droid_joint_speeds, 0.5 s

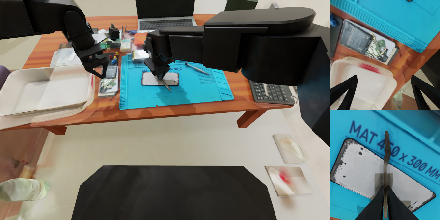R joints -72 -3 101 -48 -90 -18 69, 644 49 19, 0 1 -100, 57 -82 -1, 6. L joints 88 -45 -108 84 85 -15 -70, 590 258 125, 1 1 -100, -82 -57 -1, 85. Torso joints 320. Base. Camera 218 27 484, 50 0 -87, 0 -100 0

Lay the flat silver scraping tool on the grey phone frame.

[0.00, 0.00, 0.00, 0.00, 0.00, -0.01, 0.02, 0.75, 0.00, 0.00, 0.00, 0.00, 0.00, 0.00, 0.00, 0.13, 0.000, 0.000, 0.000, 0.000]
